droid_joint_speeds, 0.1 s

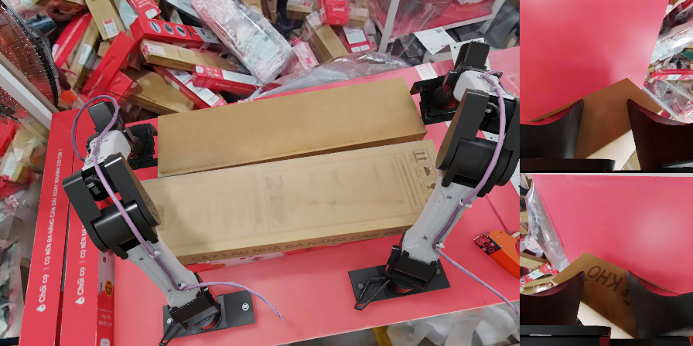R joints -32 113 80 -29 -12 63, 423 -402 70, 50 -6 -87, -87 2 -50, 63. L joints 18 112 77 -26 7 -72, 452 316 69, 49 4 -87, 87 -4 49, 63. Camera -109 30 853, 47 2 -88, -16 -98 -10

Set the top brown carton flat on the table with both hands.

[0.04, -0.01, -0.20, 0.19, -0.08, 0.04, 0.29, -0.01, 0.05, -0.05, 0.11, 0.05, 0.04, 0.28]
